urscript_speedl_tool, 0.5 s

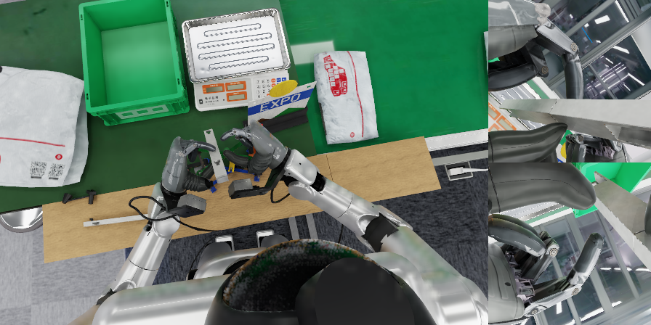R -44 666 189, -89 41 19, -14 -64 75, 25, tips 66 138 105, 67 143 131, 26 100 80, 23 99 84, 8 124 87. L -61 635 163, 90 -1 44, 34 67 -67, 13, tips 37 -137 102, 22 -133 143, -11 -109 87, -17 -111 85, -26 -133 88. Camera 1008, 0 98 22, 100 0 0

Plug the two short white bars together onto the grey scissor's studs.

speedl(in_tool([-0.003, -0.032, -0.091, -0.06, 0.04, 0.10]), a=5) # right
rq_move(181) # right
set_thumb([0.000, 0.000, 0.000]) # right
set_index([0.000, 0.000, 0.000]) # right
set_middle([0.000, 0.000, 0.000]) # right
set_ring([0.000, 0.000, 0.000]) # right
set_little([0.000, 0.000, 0.000]) # right
speedl(in_tool([-0.062, 0.129, -0.184, 0.25, -0.44, -0.28]), a=5) # left
rq_move(255) # left
set_thumb([0.000, 0.000, 0.000]) # left
set_index([0.000, 0.000, 0.000]) # left
set_middle([0.000, 0.000, 0.000]) # left
set_ring([0.000, 0.000, 0.000]) # left
set_little([0.000, 0.000, 0.000]) # left
